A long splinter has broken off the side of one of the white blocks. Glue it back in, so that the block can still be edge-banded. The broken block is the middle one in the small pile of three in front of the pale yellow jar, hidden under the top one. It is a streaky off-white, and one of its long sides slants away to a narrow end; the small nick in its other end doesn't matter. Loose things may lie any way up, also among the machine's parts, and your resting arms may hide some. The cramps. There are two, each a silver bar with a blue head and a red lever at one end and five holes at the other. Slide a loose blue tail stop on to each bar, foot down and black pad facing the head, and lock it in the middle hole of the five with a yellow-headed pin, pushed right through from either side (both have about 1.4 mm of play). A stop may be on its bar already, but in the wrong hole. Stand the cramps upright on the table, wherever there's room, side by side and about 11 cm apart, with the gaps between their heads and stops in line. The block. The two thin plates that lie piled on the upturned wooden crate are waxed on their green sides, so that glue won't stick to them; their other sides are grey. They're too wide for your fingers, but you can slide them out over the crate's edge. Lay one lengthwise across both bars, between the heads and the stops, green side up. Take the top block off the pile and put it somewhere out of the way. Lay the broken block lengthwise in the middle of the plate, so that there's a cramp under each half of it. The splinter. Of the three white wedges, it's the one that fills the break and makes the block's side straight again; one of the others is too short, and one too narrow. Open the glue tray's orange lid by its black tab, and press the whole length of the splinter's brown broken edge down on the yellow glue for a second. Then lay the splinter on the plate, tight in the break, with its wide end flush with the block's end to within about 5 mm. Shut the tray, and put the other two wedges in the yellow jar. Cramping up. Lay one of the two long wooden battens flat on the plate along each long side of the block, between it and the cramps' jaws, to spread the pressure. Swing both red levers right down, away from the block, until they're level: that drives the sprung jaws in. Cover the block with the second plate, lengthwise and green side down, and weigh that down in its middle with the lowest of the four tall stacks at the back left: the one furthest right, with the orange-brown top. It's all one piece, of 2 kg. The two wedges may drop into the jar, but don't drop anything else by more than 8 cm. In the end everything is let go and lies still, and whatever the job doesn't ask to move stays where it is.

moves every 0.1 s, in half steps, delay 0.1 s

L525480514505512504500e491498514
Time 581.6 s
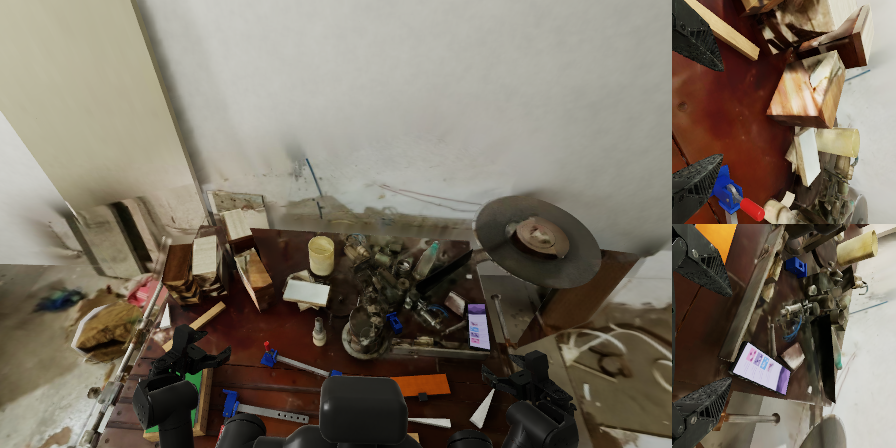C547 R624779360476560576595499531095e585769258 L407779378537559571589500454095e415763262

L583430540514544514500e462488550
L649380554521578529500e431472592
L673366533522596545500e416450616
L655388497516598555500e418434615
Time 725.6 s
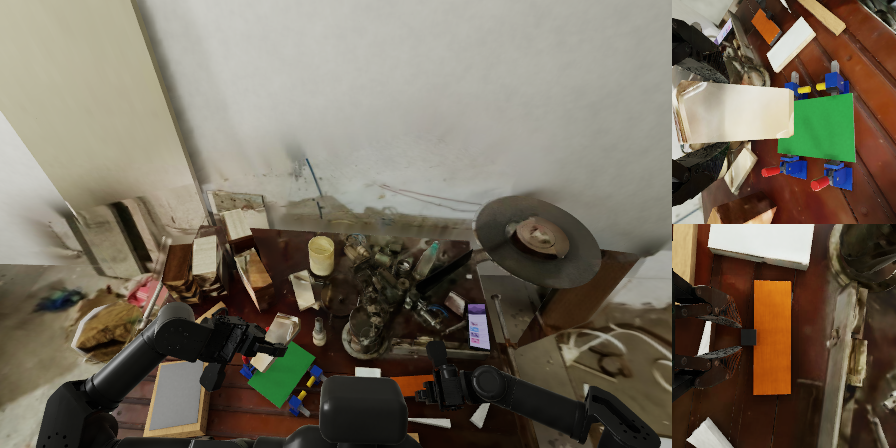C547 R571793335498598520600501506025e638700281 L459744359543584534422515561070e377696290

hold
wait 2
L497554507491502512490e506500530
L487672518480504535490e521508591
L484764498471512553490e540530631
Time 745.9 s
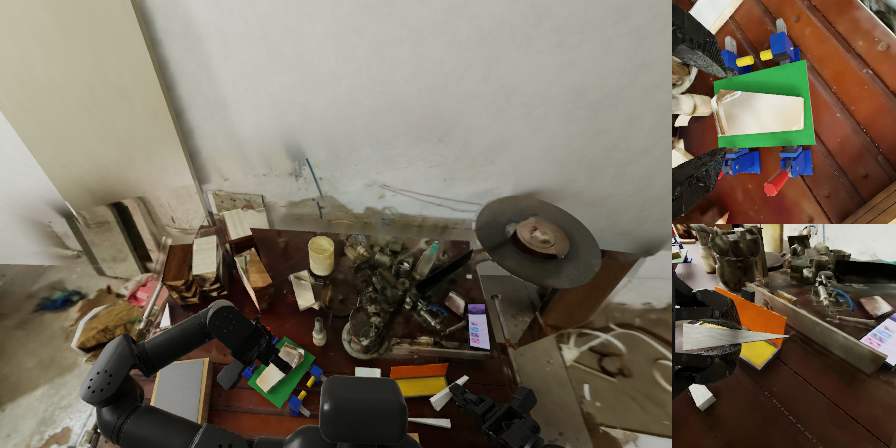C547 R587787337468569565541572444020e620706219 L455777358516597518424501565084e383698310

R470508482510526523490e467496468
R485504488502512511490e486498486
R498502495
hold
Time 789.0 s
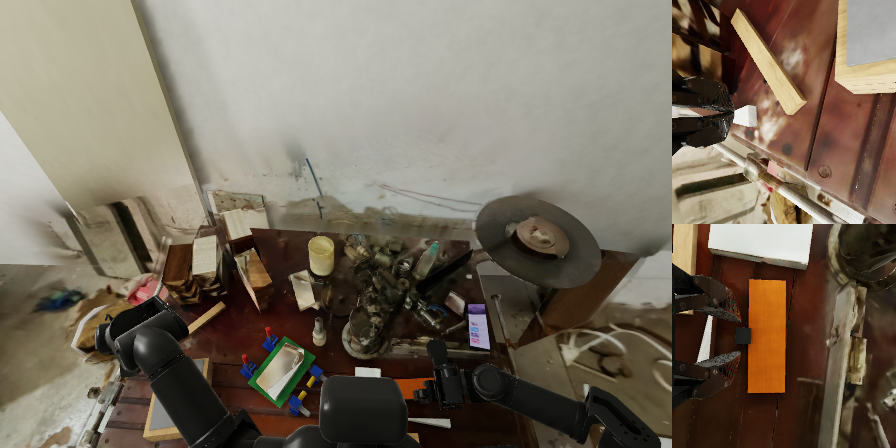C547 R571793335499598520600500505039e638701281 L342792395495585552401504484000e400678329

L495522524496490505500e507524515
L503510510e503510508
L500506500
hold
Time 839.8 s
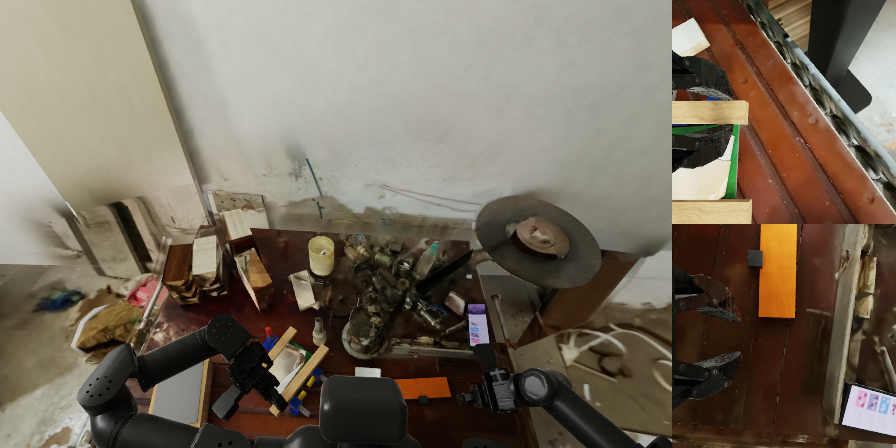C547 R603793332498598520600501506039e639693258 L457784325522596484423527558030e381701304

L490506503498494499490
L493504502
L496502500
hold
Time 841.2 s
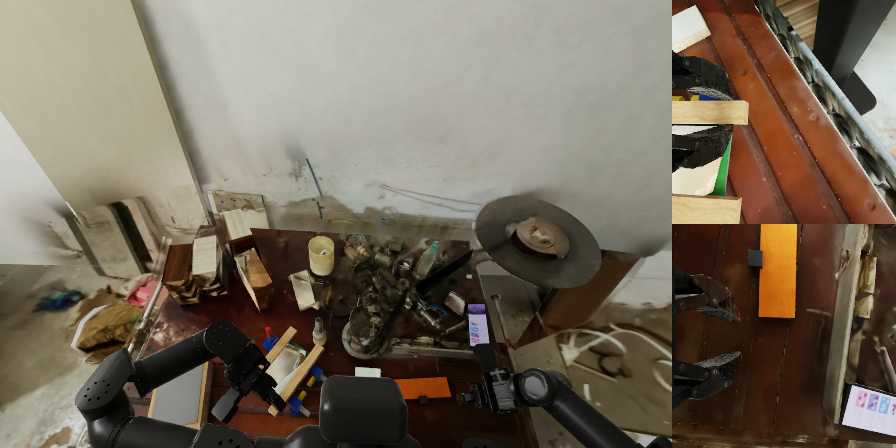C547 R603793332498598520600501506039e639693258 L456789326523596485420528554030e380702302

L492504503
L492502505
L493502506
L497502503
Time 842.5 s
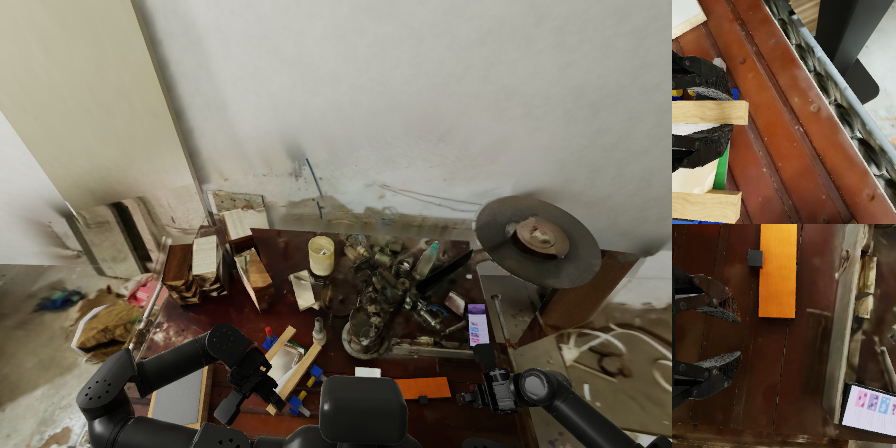C547 R603793332498598520600501506039e639693258 L454791328516598491418519554030e380703303

L502512494508502514490
L505510493508500514490
L505506493503500508490
L502504494
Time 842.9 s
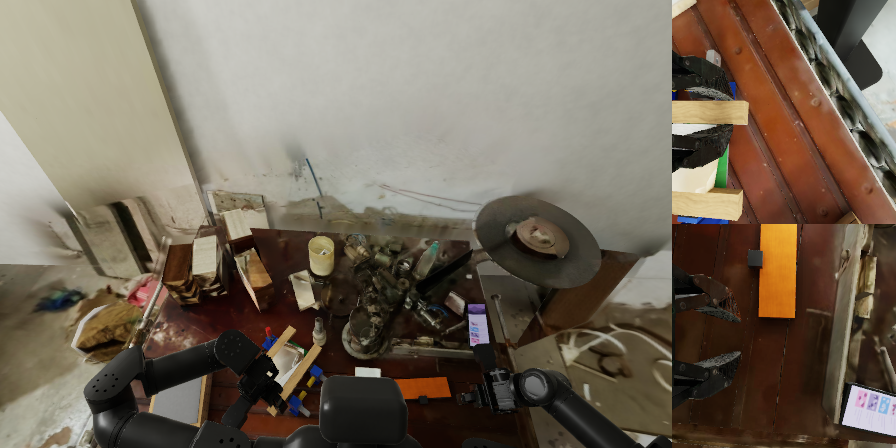C547 R603793332498598520600501506039e639693258 L454793328507600497417508555030e381703305

L501502496
L502502494
L502502494
L501502496
L501500496
L500500500
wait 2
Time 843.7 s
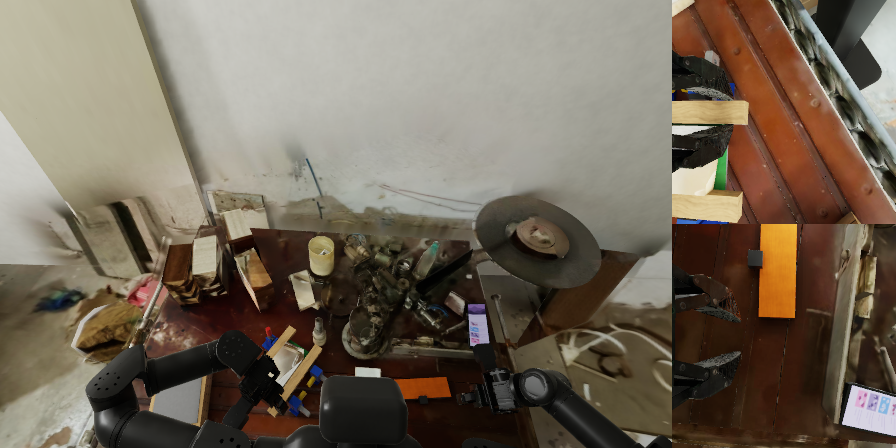C547 R603793332498598520600501506039e639693258 L454793327507600497417507555030e381704306

L500498500
L499496502
L499496502
L499496504
L500498504
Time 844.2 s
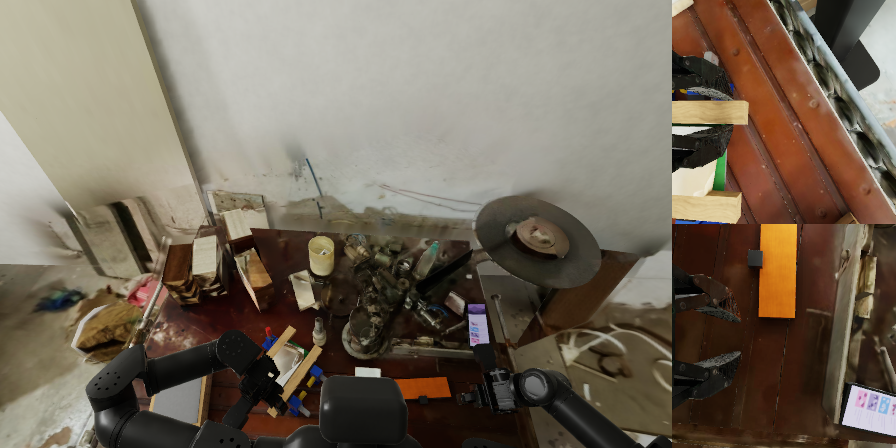C547 R603793332498598520600501506039e639693258 L454793327507600496417508556030e381704306

L500498504
L500498504502500501514
L500498504502500501510
L501498503503500499509
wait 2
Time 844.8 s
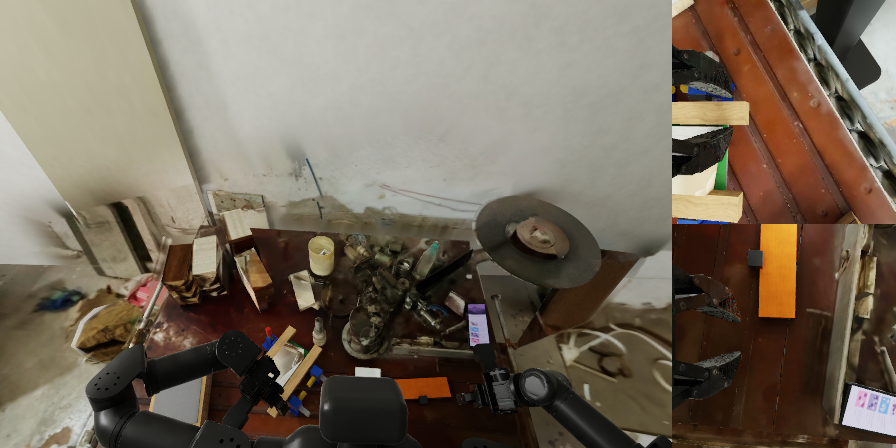C547 R603793332498598520600501506039e639693258 L454793327507600497417507556039e381704306

hold
hold
L499470502
L497440503
L497412507
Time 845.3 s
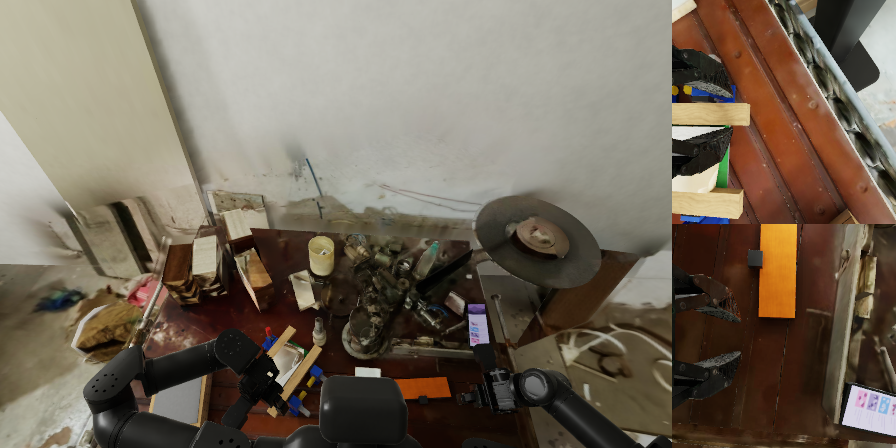C547 R603793332498598520600501506039e639693258 L454789327507600496417508555039e381703305

L499396508
L501434509
L501480509
hold
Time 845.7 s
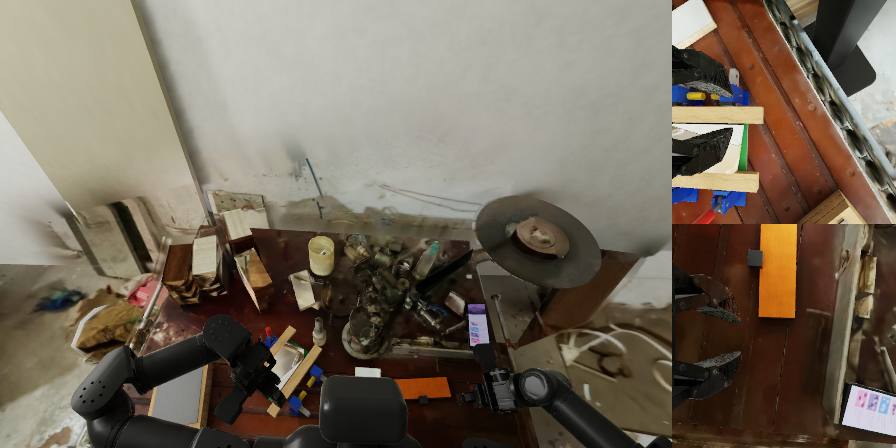C547 R603793332498598520600501506039e639693258 L454774328507600497417507555039e380700303

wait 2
L499502504501490498500e496502488
L495504519503466493500e484504451
L486504542510438485500e476506410
L469500561516422480500e476504378
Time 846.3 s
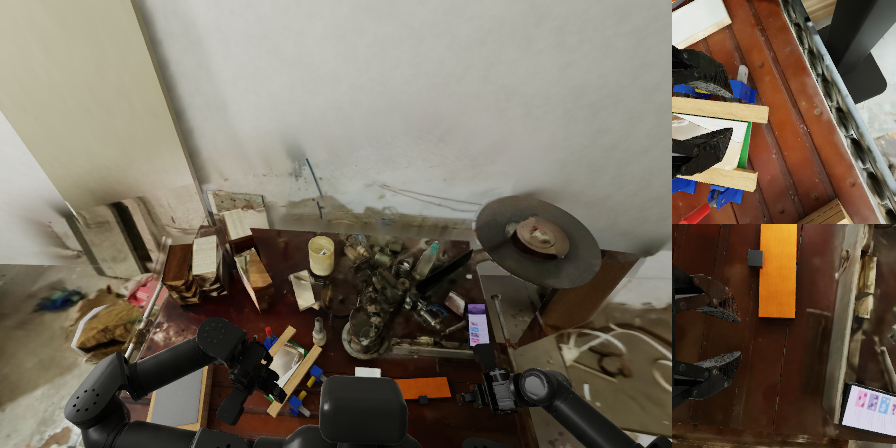C547 R603793332498598520600501506039e639693258 L454774331511599501409510541039e379700297

L448494570520420482500e486500368
L439490565520430486500e496496385
L452492542515454493500e501496423
L478498513505482498500e502496467
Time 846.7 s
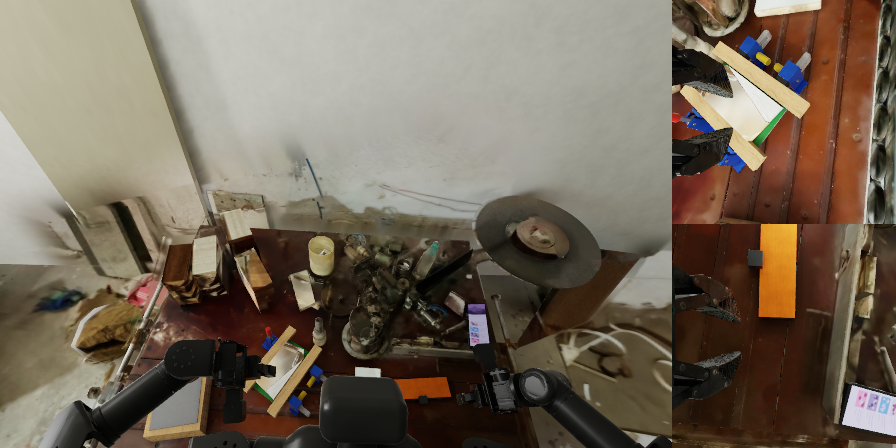C547 R603793332498598520600501506039e639693258 L444773345517596523402518494039e376700275

hold
hold
hold
hold
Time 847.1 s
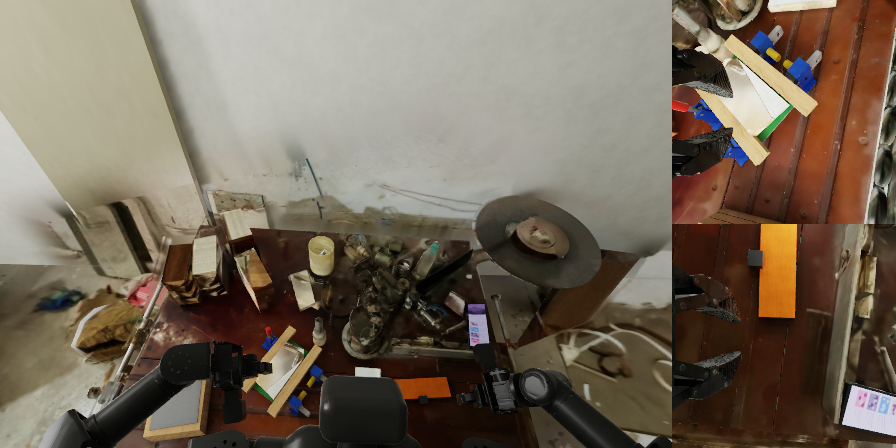C547 R603793332498598520600501506039e639693258 L443773346516596525402519489039e376700272

L501498503499496497500e501498498
L501492509498486495500e500492496
L498488516495474490500e500486494
L495484519494462487500e502478490
L486484525490454486500e502472490
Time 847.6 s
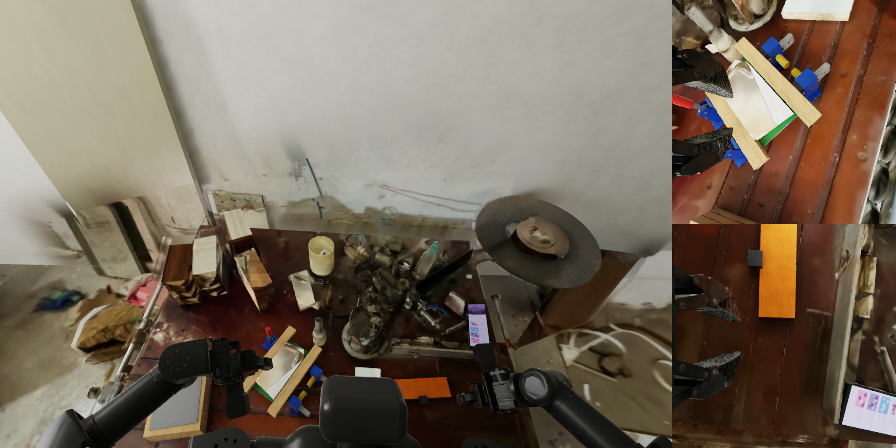C547 R603793332498598520600501506039e639693258 L443770348518595525406525476039e376698271

L480486525488450487500e502468494
L469488527487446489500e503464497
L464492521488448491500e503464497
L462498516487452495500e504466500
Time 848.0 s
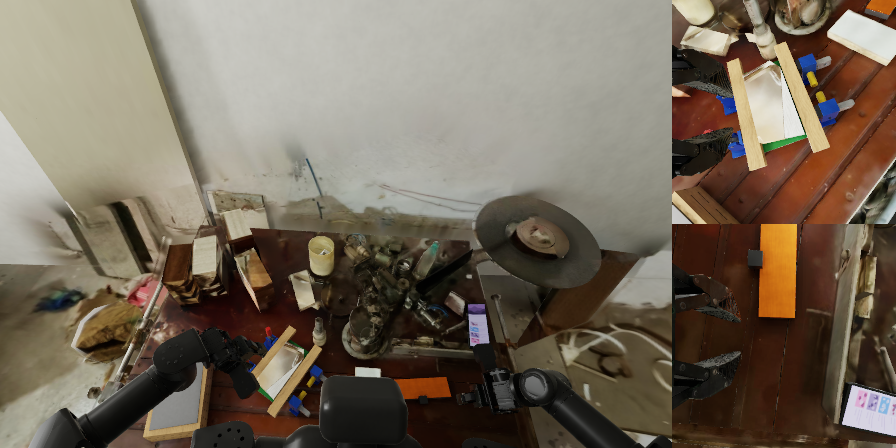C547 R603793332498598520600501506039e639693258 L439767354519595524425530441039e376692270

L465502508488460498500e503470503
L471502504490470498500e503476503
L480502501494482500500e501486503
L491502501497492501500e501494503
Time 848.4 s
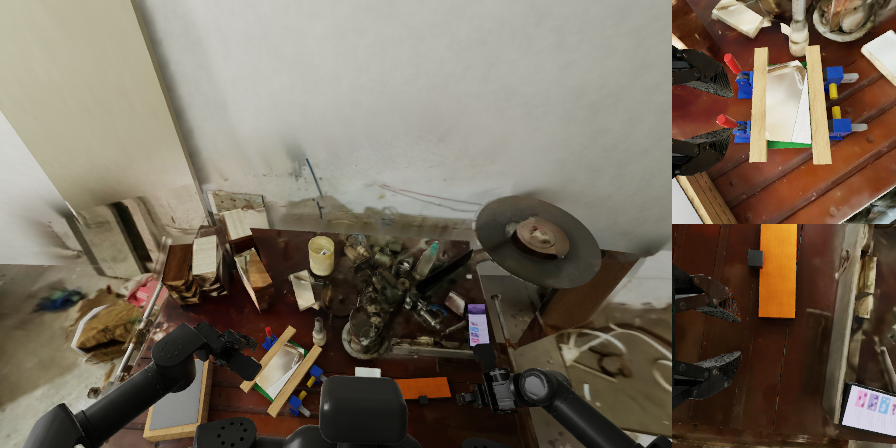C547 R603793332498598520600501506039e639693258 L433767356516596522443527422039e377686270

hold
hold
hold
hold
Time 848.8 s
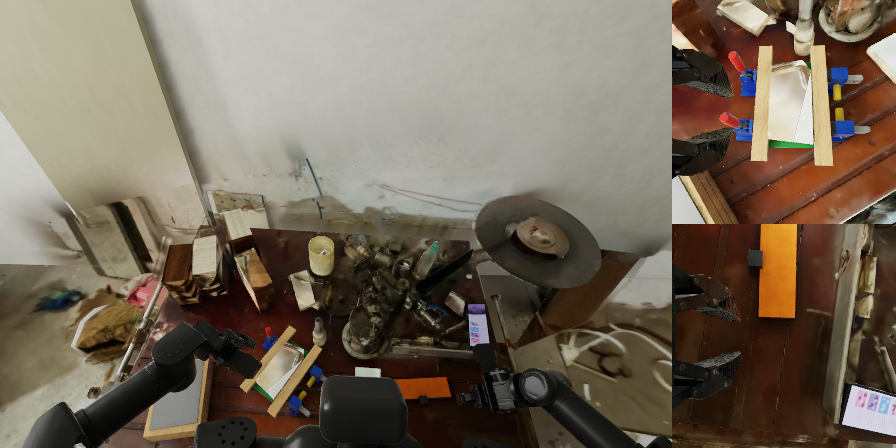C547 R603793332498598520600501506039e639693258 L432767356515597522445526421039e377686271

L499500497500500500467
L498500499500500500467
L500500500500500500475
L500500500500500500492
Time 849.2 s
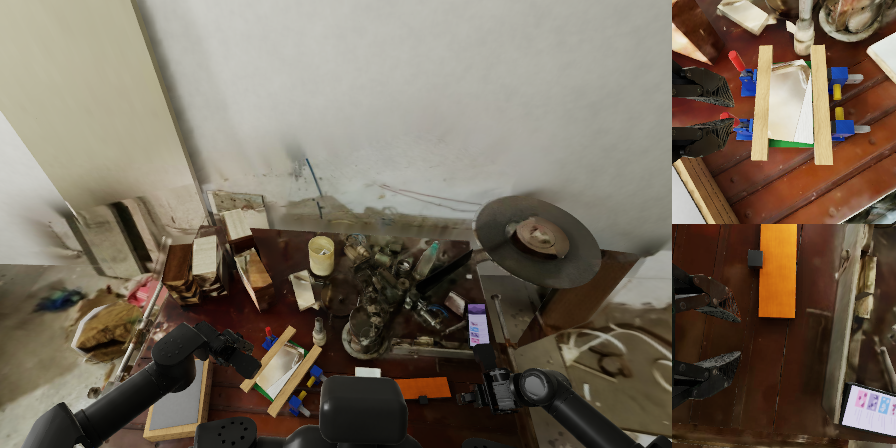C547 R603793332498598520600501506039e639693258 L432767356515597522445526421011e377686270

hold
hold
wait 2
L497524501
L497546503
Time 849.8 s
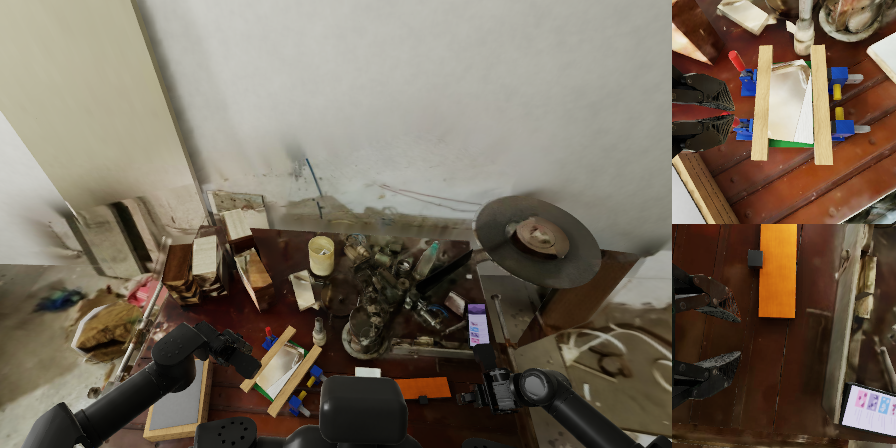C547 R603793332498598520600501506039e639693258 L432767356514596522445526421005e377686271

L488548504
L479534511
L470520518
L464514523
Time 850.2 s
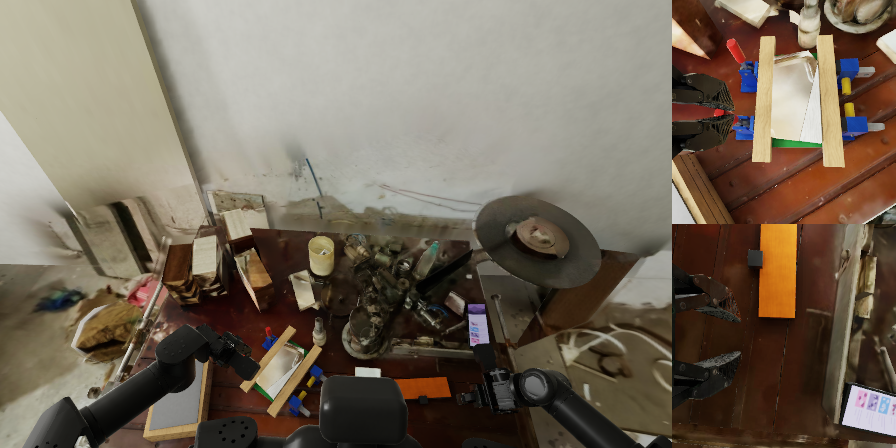C547 R603793332498598520600501506039e639693258 L429775358515597522445526421005e377687273

L463516524
L464520523
L469528520
L470532518
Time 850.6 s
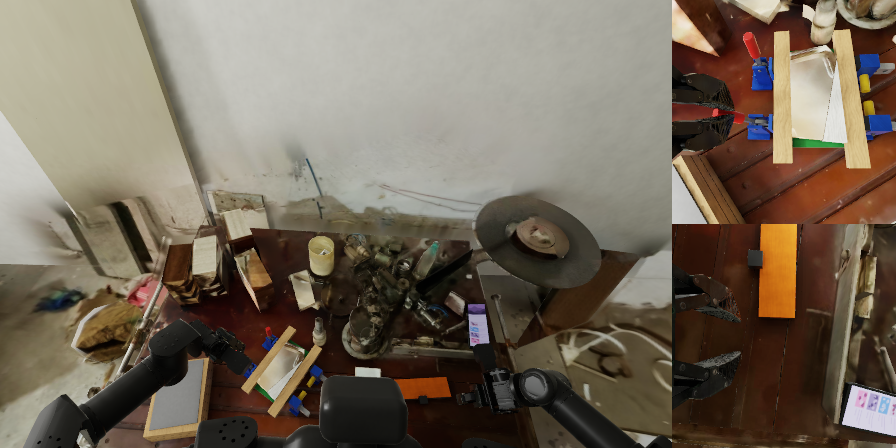C547 R603793332498598520600501506039e639693258 L423778363515596522445526421005e376688275

L474536514
L475538514
L479538509
L485538507
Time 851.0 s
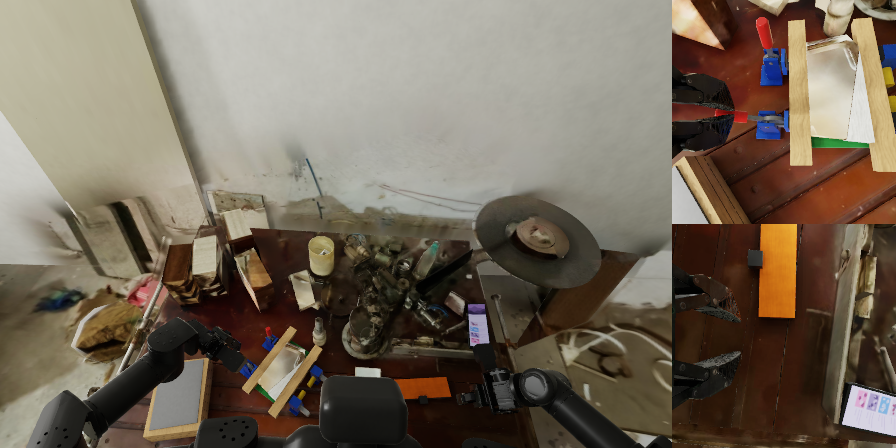C547 R603793332498598520600501506039e639693258 L418784366515596522445527421005e376690278

L490534503
L494530500
L496518499
L497510497
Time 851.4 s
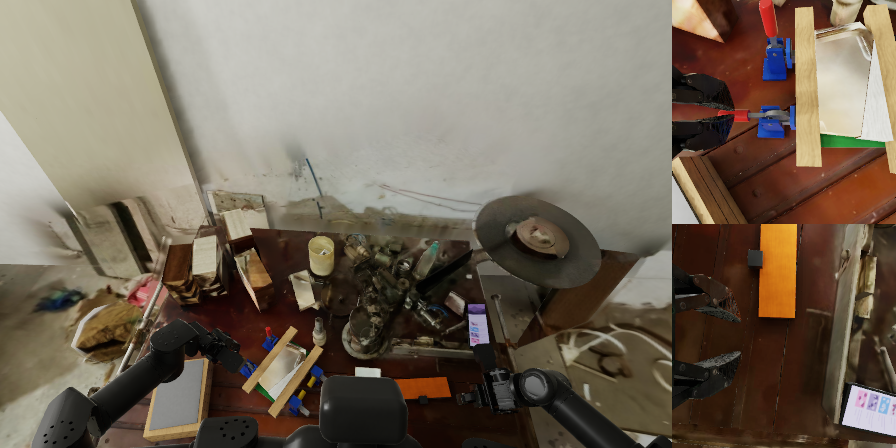C547 R603793332498598520600501506039e639693258 L416789367515596522445526421005e376692280

L503460499
L508414501
L532414523
L553446531
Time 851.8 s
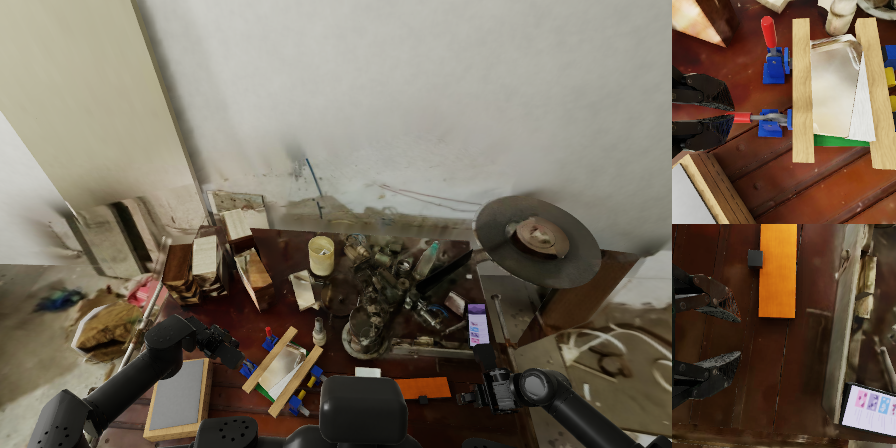C547 R603793332498598520600501506039e639693258 L417781367514597520446525420005e376691279

L570466529
L544478519
L546480520
L555478523
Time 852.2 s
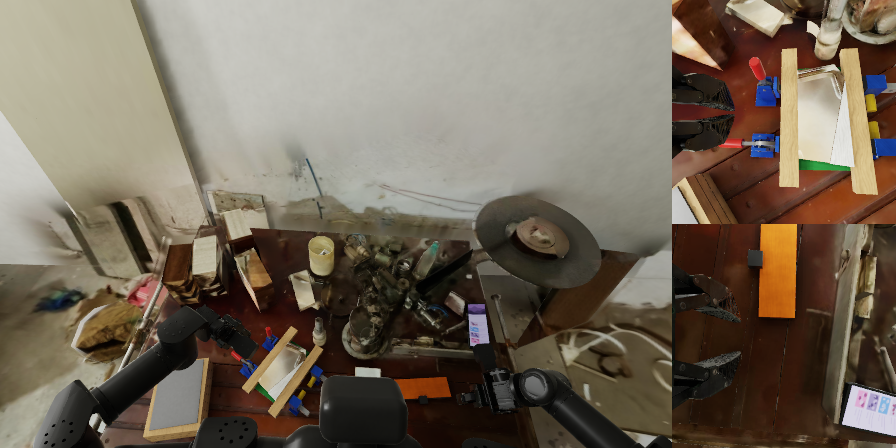C547 R603793332498598520600501506039e639693258 L427774371514597521445525420005e376694284

L569474526
L546480520
L538484519
L534484517
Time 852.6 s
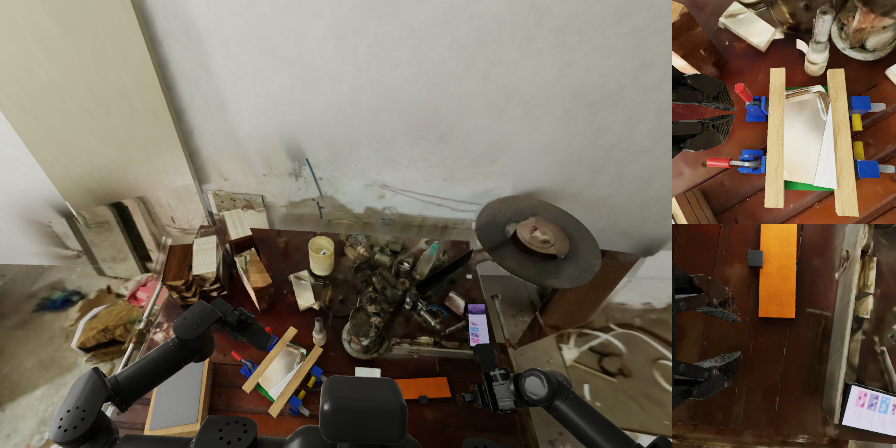C547 R603793332498598520600501506039e639693258 L437771375514597521445525420005e377699292

L537484516
L529486513
L524490511
L518492509
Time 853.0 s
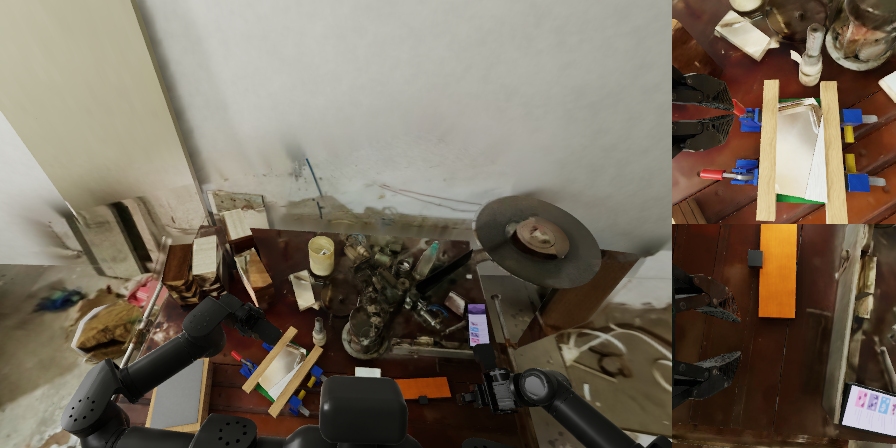C547 R603793332498598520600501506039e639693258 L443769377514597521445525420005e378702297

L514492508
L512492507
L511492506
L511494506
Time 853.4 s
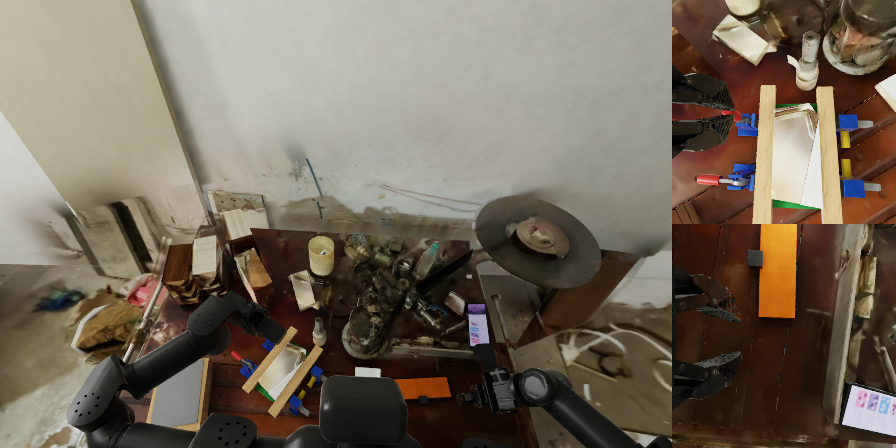C547 R603793332498598520600501506039e639693258 L445768378514597521445525420005e379704300

L511494506
L511494506
L507494505
L503496503
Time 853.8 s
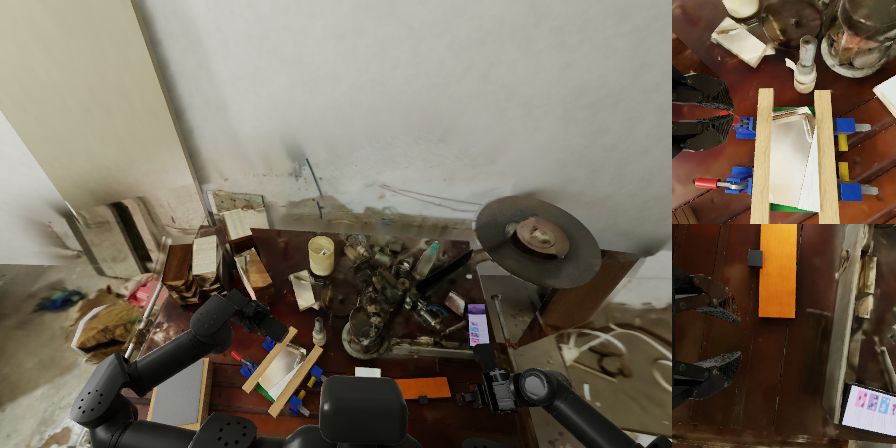C547 R603793332498598520600501506039e639693258 L447768379515597521445525420005e380705301

L501496503
L501496503
hold
hold
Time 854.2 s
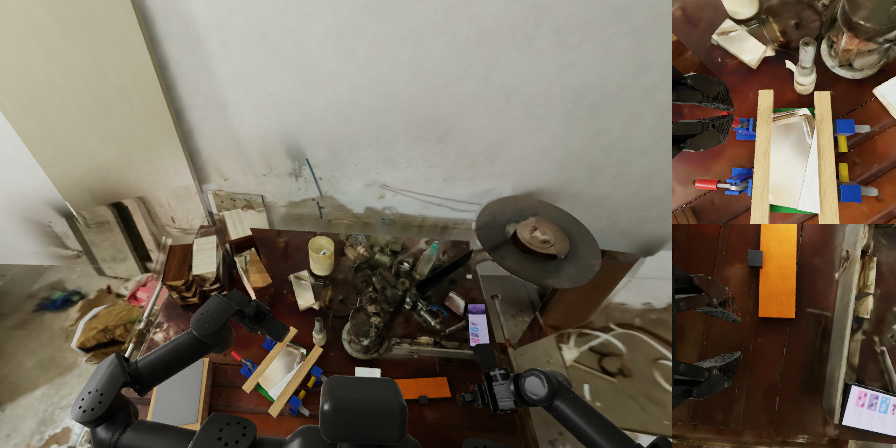C547 R603793332498598520600501506039e639693258 L447767379515597521445526420005e380705302

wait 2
L499524502
L497546503
L487552501
L478540507
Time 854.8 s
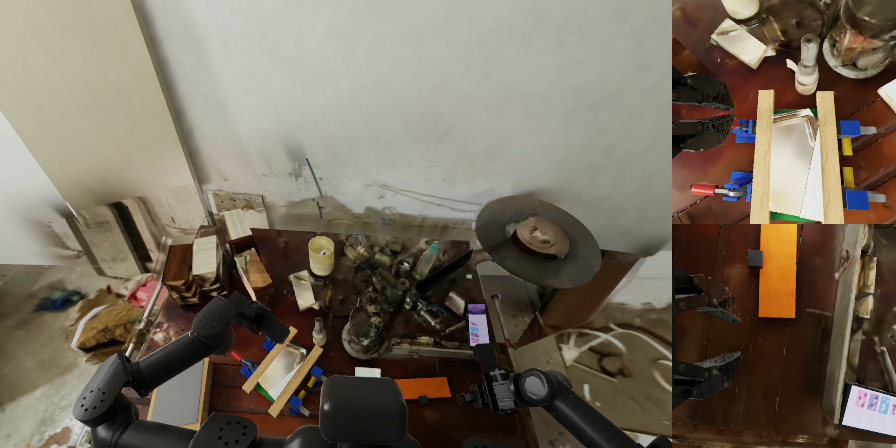C547 R603793332498598520600501506039e639693258 L447771380515596523445527421005e380705302

L468524516
L463518520
L459518523
L460524521
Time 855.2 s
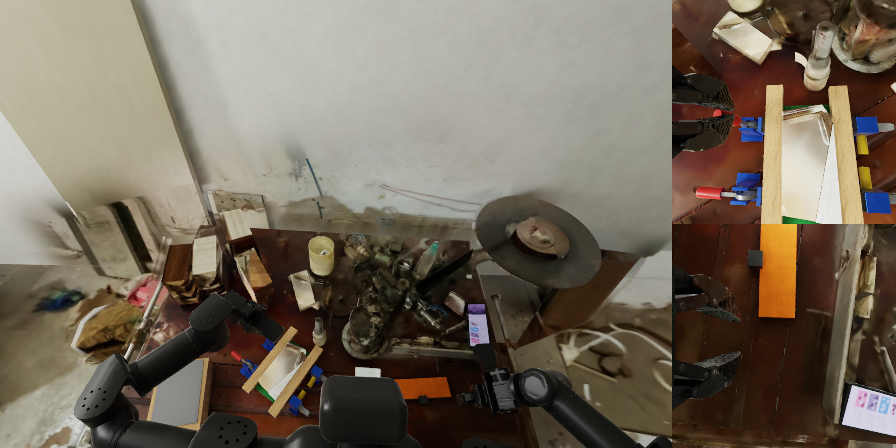C547 R603793332498598520600501506039e639693258 L442775384515596522444527421005e380706301

L463530518
L466536515
L472540513
L475542510
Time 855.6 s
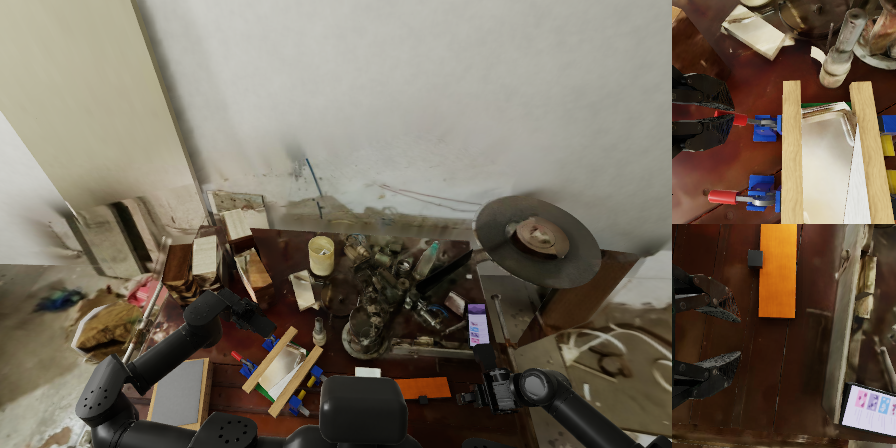C547 R603793332498598520600501506039e639693258 L436780388515596523445527421005e380707301

L479544505
L482544502
L487540500
L491536496
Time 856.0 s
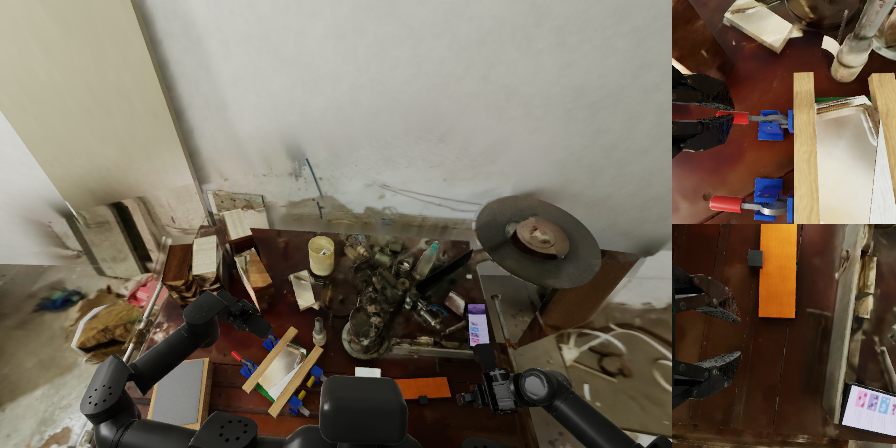C547 R603793332498598520600501506039e639693258 L433787391515596523445527421005e381708302

L495524496
L496514494
L498474493
L498440493
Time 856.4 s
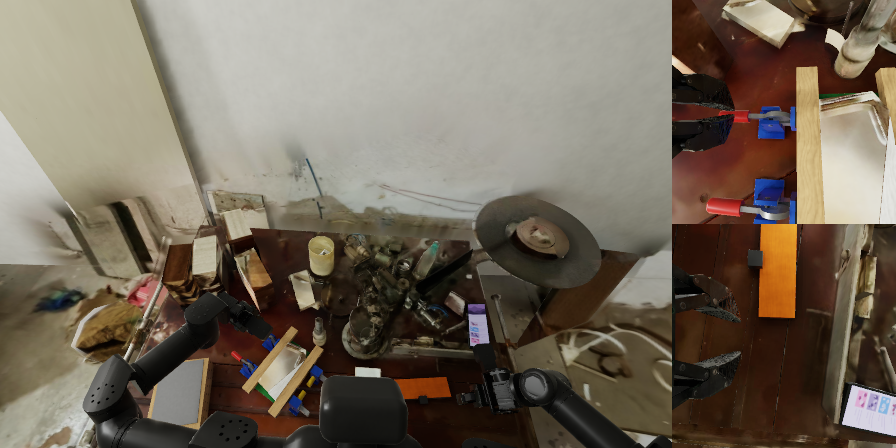C547 R603793332498598520600501506039e639693258 L432789390515597521445526421005e381709303

L499412504502500501540
L498410506502500501540
L498444506503500499540
L498480506503500499533
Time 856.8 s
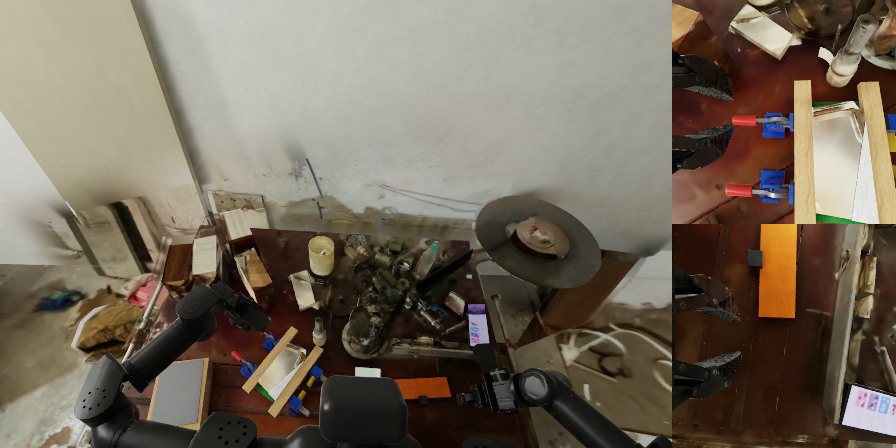C547 R603793332498598520600501506039e639693258 L432774390514597521445525421037e380706302

L498500499500500500522
L498502499500500500513
L498502499500500500505
hold
